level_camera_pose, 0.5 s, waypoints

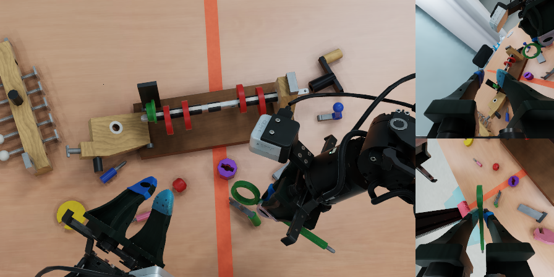R 73 802 163, -59 80 -13, 39 43 81, 7. L -57 738 165, 54 -4 84, 55 77 -31, 21. Camera 918, 0 95 30, 100 0 0
R518701291441580487539543581007 L486685291554496584555577469021

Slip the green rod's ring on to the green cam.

R507694297429569486560570539000 L486684291554496584555578469021
